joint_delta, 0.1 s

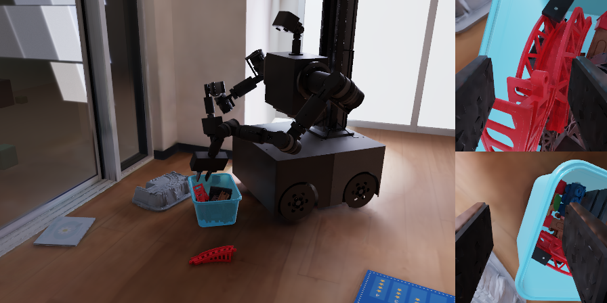R joints 147 -76 25 93 67 -93 60, 342 -168 260, -7 27 -96, -15 95 28, 35. L joints -126 -97 154 -65 -36 59 31, 476 27 190, 17 -46 -87, -99 -7 -15, 37. Camera 944 1683 950, -32 -88 -34, -94 34 0

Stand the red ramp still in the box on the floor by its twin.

R494505499505497501502498 L525477450522516502559499
